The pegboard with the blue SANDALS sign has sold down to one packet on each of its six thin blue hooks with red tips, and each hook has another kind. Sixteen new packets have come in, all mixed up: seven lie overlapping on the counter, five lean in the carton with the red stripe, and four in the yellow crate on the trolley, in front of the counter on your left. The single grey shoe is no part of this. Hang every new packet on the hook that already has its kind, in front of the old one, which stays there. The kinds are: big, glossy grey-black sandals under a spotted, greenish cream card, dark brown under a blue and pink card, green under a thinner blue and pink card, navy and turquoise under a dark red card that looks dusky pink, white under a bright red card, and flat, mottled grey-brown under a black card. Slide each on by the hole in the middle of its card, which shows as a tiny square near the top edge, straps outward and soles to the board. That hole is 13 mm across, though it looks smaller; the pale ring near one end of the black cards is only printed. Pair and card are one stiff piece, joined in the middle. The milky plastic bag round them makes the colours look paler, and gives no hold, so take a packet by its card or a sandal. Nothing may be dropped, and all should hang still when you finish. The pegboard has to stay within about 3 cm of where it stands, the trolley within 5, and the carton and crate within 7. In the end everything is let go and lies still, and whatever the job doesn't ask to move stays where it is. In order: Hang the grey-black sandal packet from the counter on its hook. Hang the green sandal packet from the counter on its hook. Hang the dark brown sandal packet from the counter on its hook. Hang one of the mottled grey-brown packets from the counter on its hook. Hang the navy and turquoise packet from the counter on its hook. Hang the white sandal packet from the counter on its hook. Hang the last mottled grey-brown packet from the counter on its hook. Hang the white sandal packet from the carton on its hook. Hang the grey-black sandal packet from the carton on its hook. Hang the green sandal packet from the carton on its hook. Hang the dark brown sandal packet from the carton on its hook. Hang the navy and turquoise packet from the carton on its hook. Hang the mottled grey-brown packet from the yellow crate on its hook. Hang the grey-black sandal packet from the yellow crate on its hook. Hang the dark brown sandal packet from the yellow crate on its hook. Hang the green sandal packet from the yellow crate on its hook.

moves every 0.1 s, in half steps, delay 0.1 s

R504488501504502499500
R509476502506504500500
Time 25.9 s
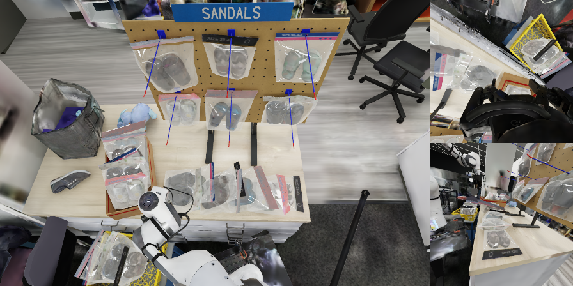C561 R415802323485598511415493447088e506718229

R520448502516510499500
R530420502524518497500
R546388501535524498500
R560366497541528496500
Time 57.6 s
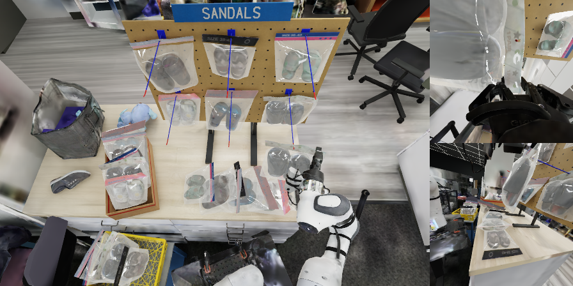C561 R593746374533520592500402521046e536728223

R497500497
R497500497
R497500497
R497500497
R497500497
R497500497
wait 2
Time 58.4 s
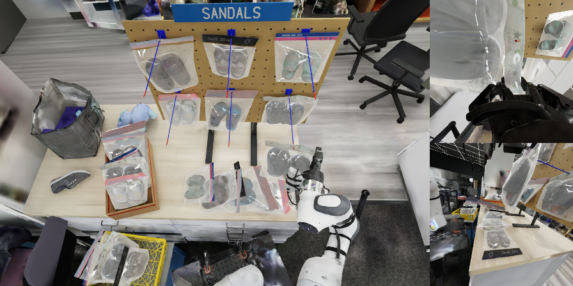C561 R593746374532520592501402521046e536728223

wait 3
R500500500
R501502504
R500506513
R500508521
R502510535
R502512549
R506508561
R508504569
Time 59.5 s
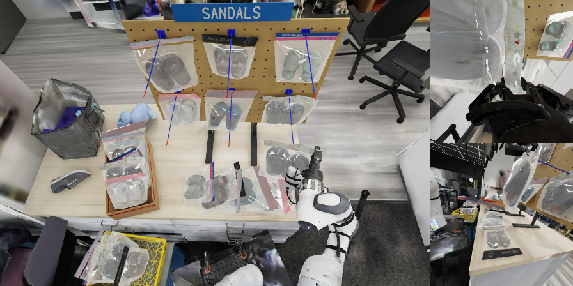C561 R593747377531520593502402521046e537728225

R512500574
R510498576
R510496560
R510494555
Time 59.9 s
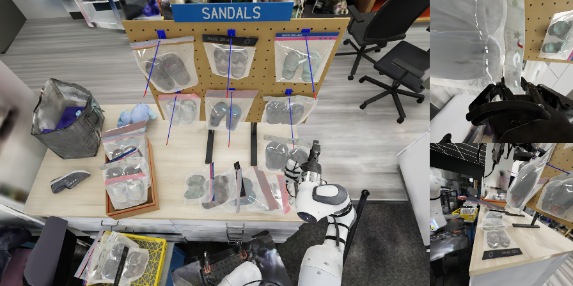C561 R593748385531520593502402521046e540728231

R509494550
R508494548
R508494539
R508494535
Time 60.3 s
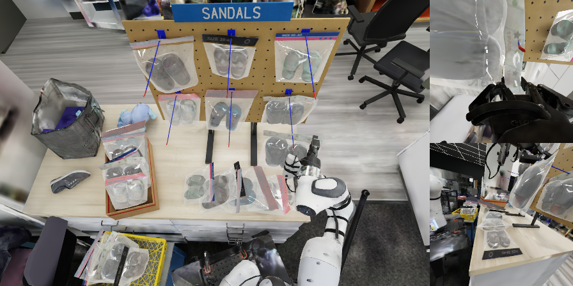C561 R593749390531520593502402521046e541728236

R508494533
R508494533
R508494535
R507494529
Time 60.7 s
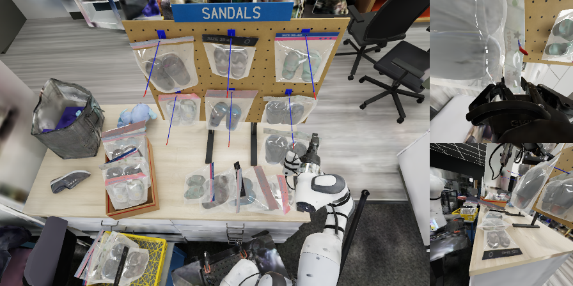C561 R594749394530521593502402521046e542728239

R506494527
R508494527
R507494523501504498521
R506494519501504498521
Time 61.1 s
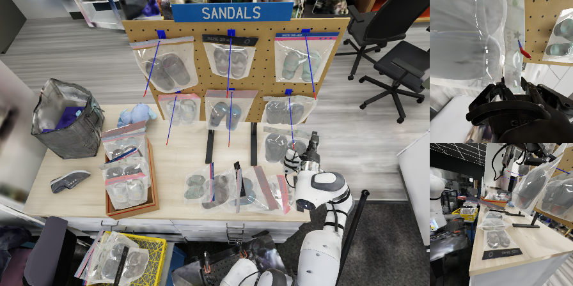C561 R594749395530521593502402521046e543728241

R507492517501504496521
R506496513499504496514
R506502513499504496505
R503506511496504495500
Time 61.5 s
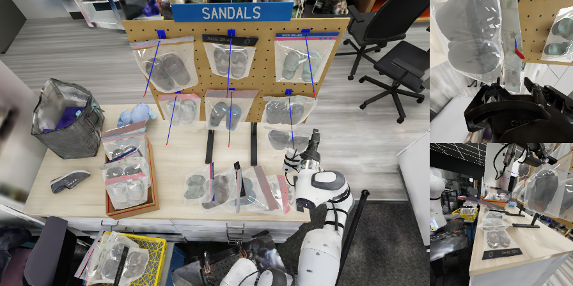C561 R594747396531520593503402520067e543728242

R503506511496504495500
R502504508
R501502504
hold
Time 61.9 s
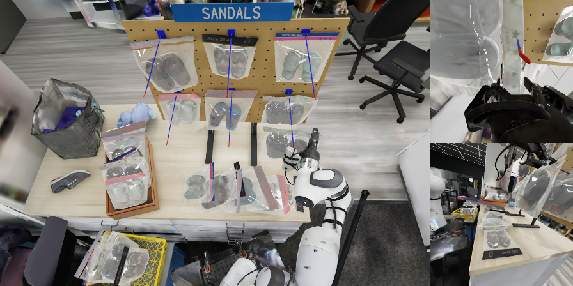C561 R594748398532520593501402521067e542727243

hold
R503500497
R503500497
hold
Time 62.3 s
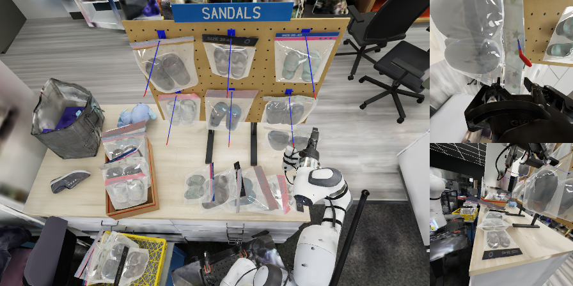C561 R595748398533520592500402521067e540726244

hold
hold
hold
hold
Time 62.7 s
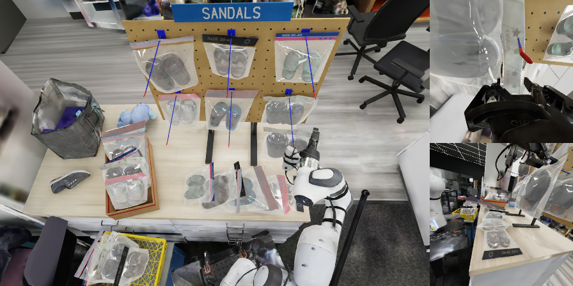C561 R595748398533520592501402521067e541726244

hold
hold
hold
hold
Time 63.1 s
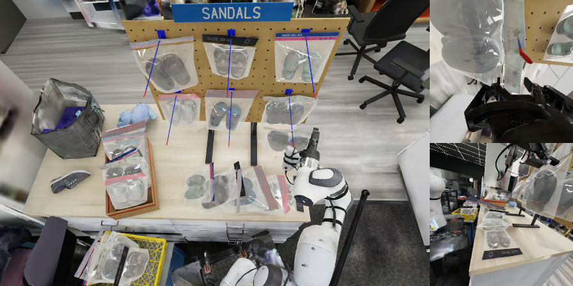C561 R595748398533520592501402521067e541726244

hold
hold
R496500499
R496500499
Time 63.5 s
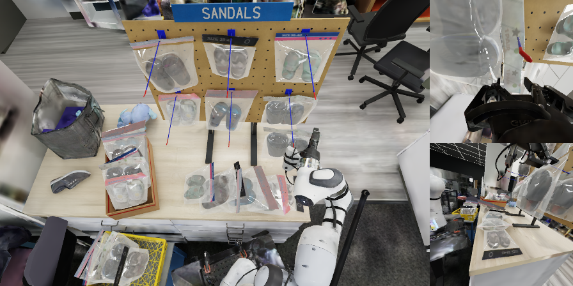C561 R595748398533520592501402521067e541727244

R496500499
hold
hold
hold
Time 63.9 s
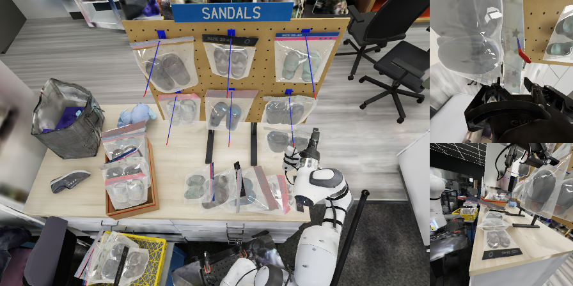C561 R595748398533520592501402521067e541727244

hold
hold
hold
hold
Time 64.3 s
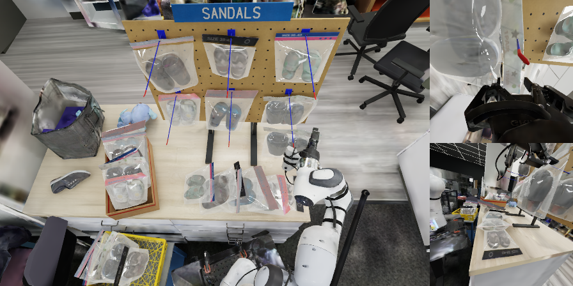C561 R595748398533520592501402521067e541727244

hold
hold
hold
hold
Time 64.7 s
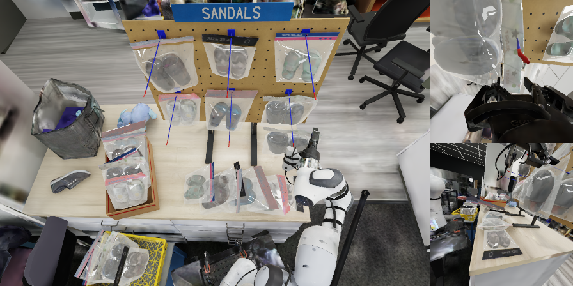C561 R595748398533520592501402521067e541727244

hold
hold
hold
hold
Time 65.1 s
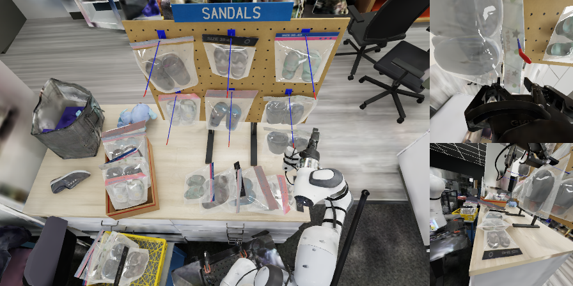C561 R595748398533520592501402521067e541727243

hold
R500500494
R500500485
R497500463
R497502442
R495502422
R495504407
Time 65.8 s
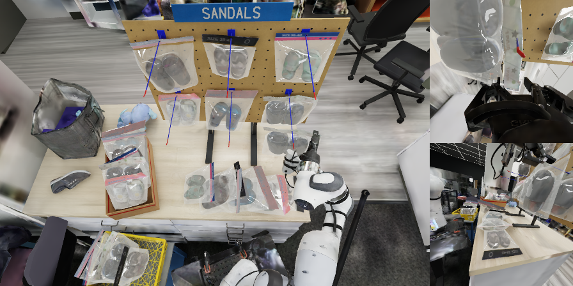C561 R594747393533520592501402521066e540726239

R494506410
R483508409503500503500
R473510410506502507500
R470512428506502507500
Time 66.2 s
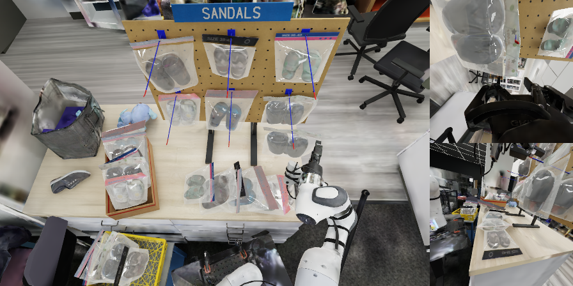C561 R594747379533520592502402521066e536727227

R452514439512506511490
R437514450515512516490
R419520466520518523493
R409526475522522531500
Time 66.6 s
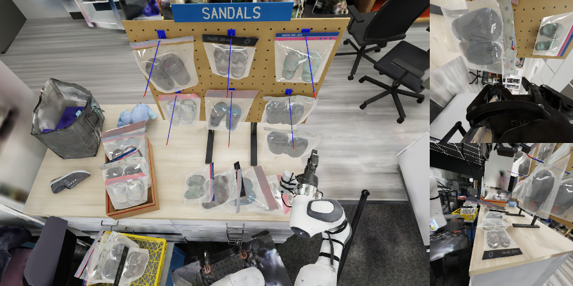C561 R585746370535516592506401515056e531729215

R425532485519522530500
R426542491517524530500
R429548492516524533500
R433550493514524533500
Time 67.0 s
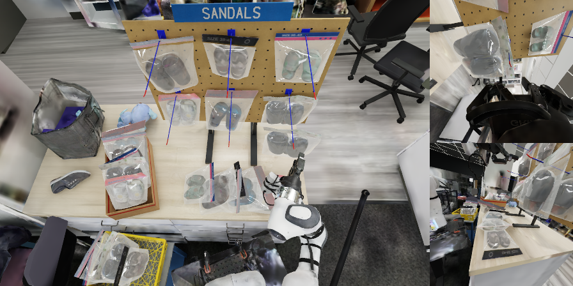C561 R573747369540512591516402506056e525730208

R432558495510524533500e454494485
R435564499508524533500
R435570501508526533500
R437574504503526532500
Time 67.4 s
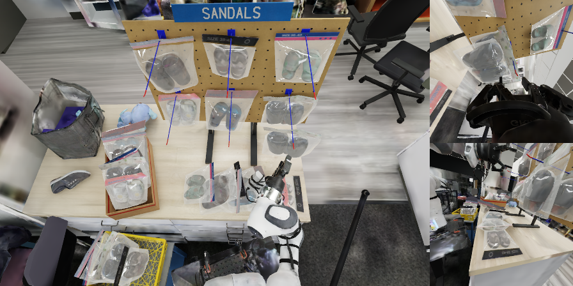C561 R560752369546513588529404500056e519730205

R437578506502524533500
R438580508499522532500
R462564507501518525500
R463566509499518525500
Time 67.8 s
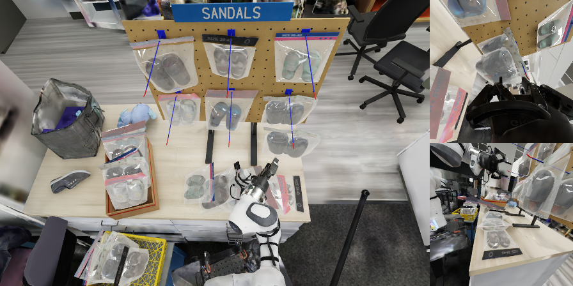C561 R548760370552519584539408497056e515728206

R457568511497518526500
R444574515496520528500
R455560516496516522500
R448562516496516522500
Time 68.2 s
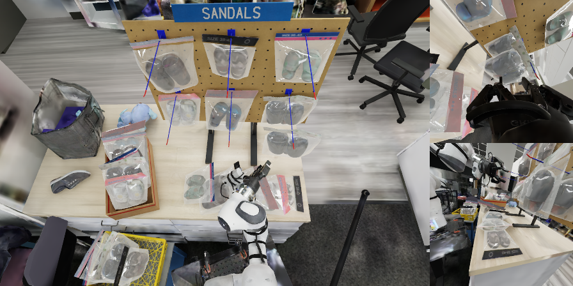C561 R540768371555525580547412496056e513726208

R446564514494516523500
R435570513495518525500
R449556511496516520500e490478545
R445558510496516520500
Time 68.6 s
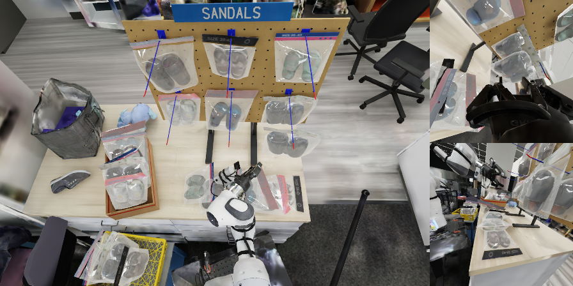C561 R531774372556532576553415497056e512724212

R442558509494518521500
R431562508492520523500
R447550510495516518500
R443548511493518519500
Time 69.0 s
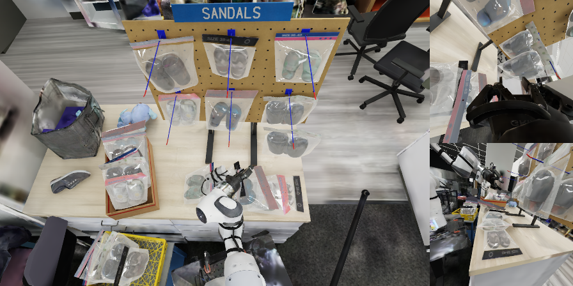C561 R521781372558539571558419497056e511722216

R440548510491520519500
R427552507489522520500
R440542510492516515500
R438546508491518513500
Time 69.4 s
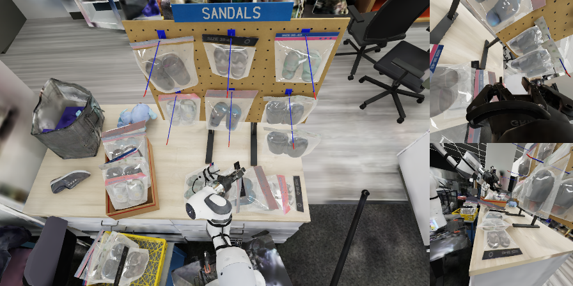C561 R511786371559547566563423498056e509720221

R436548502489522514500
R424554498486524517500
R438544502489520514500
R437548500487522512500
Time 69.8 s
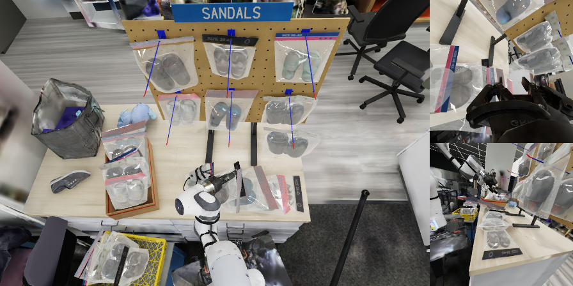C561 R502792370560554559567426499056e508718228

R436552496485524513500
R426560491481528514500
R440548495486524510500
R439554493484524509500
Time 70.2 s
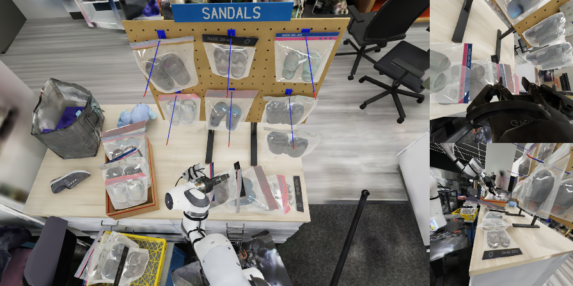C561 R492797367561561550570429501056e505717235

R442562488481526508500
R434570482478528509500
R448558488483524507500
R448562486481526508500
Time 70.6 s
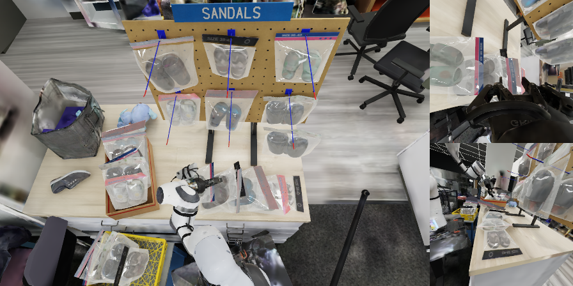C561 R484804364563567539572431502056e501716243

R450568480479528506500
R449572476477528507500
R455562482482524503500
R460558485484522503500
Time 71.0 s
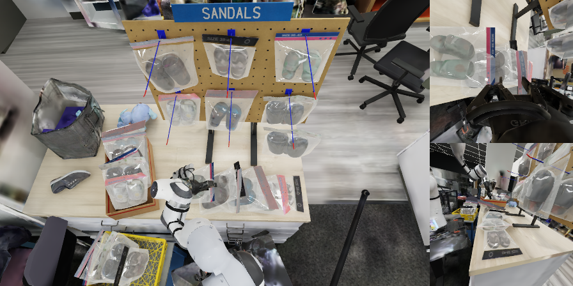C561 R477812360563573526575434504056e496716251

R468552484486522502500
R472546483488520502500
R477540486490520501500
R480536487492518500500
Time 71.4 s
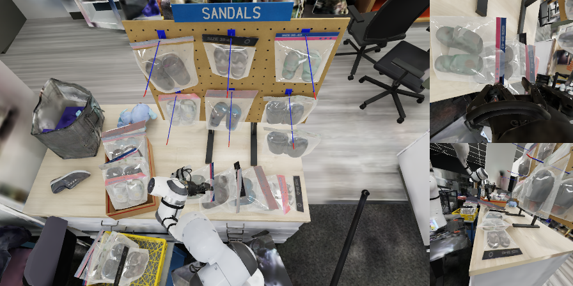C561 R472819358563576517576435506056e493717257

R483530491494516500500
R484528490494516500500
R486526489496516499500
R486526489496516499500
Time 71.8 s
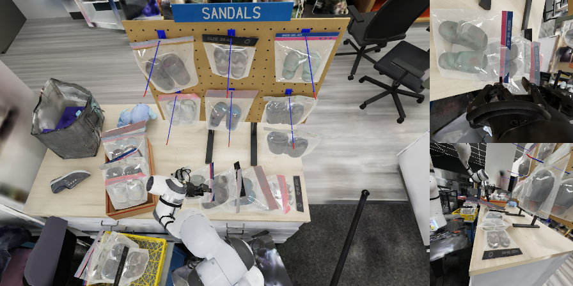C561 R470822356563577513577436507056e491718261

R486526489496514499500
R489522491496514499500
R492518494498514501500
R495514497500512500500
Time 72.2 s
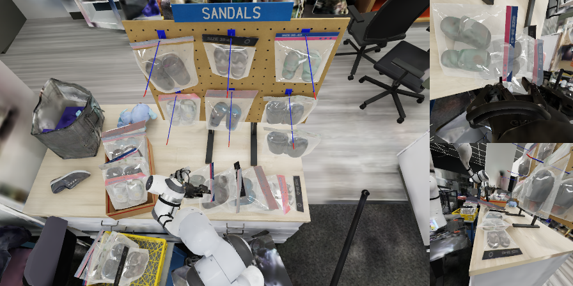C561 R469824355563577509577437507056e490718262

R497510497499512498500
R499510498501512498500
R499510496501512498500
R498510499502510499500
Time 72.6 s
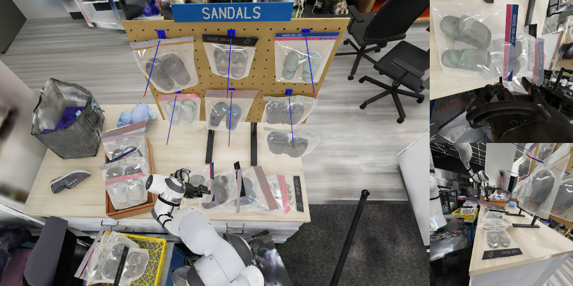C561 R468824355563577508577437506056e490719263

R498508501500506500500
R501504502
hold
hold
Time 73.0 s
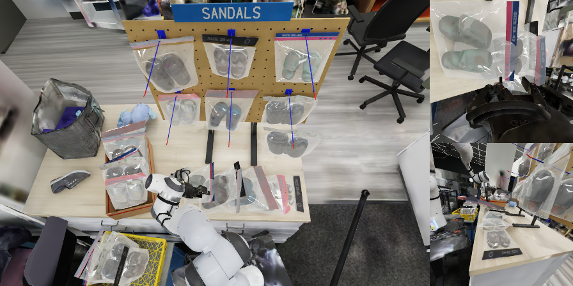C561 R468826355564577506577436504056e489719265

hold
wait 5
R508506498499500498500
R512514498499500496500
R525530499500502492500
